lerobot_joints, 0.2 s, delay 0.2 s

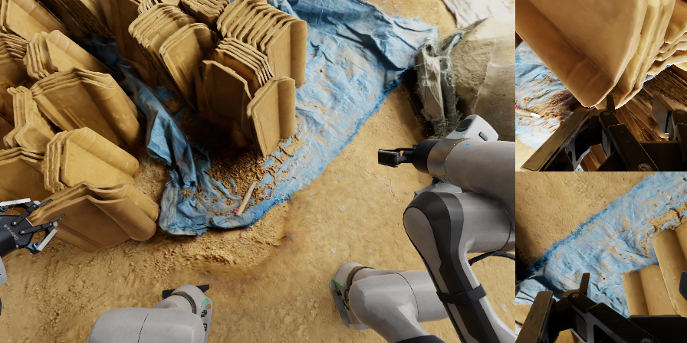R joints -2 -62 -7 -158 -4 126 -7, 352 -360 401, 48 -1 -88, -1 100 -1, 87. L joints -11 -71 55 -150 20 120 91, 317 532 369, 59 -30 -75, 79 43 44, 44. Camera 148 30 1015, 30 -4 -95, -13 -99 0
{"right_j1.pos": -1.9, "right_j2.pos": -62.1, "right_j3.pos": -7.3, "right_j4.pos": -158.3, "right_j5.pos": -4.4, "right_j6.pos": 125.5, "right_j7.pos": -6.6, "right_grip.pos": 99, "left_j1.pos": -10.5, "left_j2.pos": -71.3, "left_j3.pos": 54.5, "left_j4.pos": -150.1, "left_j5.pos": 20.1, "left_j6.pos": 120.2, "left_j7.pos": 90.9, "left_grip.pos": 49}

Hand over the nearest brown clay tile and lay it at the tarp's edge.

{"right_j1.pos": -1.9, "right_j2.pos": -62.1, "right_j3.pos": -7.3, "right_j4.pos": -158.3, "right_j5.pos": -4.4, "right_j6.pos": 125.5, "right_j7.pos": -6.6, "right_grip.pos": 99, "left_j1.pos": -13.9, "left_j2.pos": -73.2, "left_j3.pos": 64.1, "left_j4.pos": -146.3, "left_j5.pos": 24.2, "left_j6.pos": 118.0, "left_j7.pos": 103.2, "left_grip.pos": 50}
